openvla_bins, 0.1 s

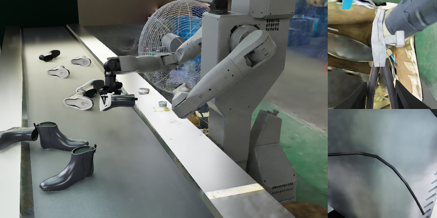R -292 -30 2050, 0 99 -14, -83 -8 -56, 58. L 195 11 2336, 41 55 73, 85 -53 -9, 36. Camera 854, 0 -94 -34

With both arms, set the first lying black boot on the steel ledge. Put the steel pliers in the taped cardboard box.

128 128 128 128 128 128 51 131 137 133 127 129 128 0
